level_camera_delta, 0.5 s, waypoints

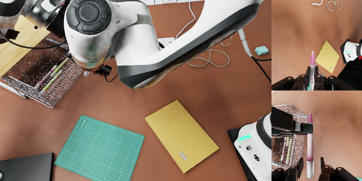R -174 471 385, -28 87 40, 88 40 -26, 40. L -164 468 459, 68 70 -21, 67 -71 -20, 12. Camera 716, -2 85 53, 100 3 0

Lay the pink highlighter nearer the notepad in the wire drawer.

R498497498501502500499 L498501506501501501488
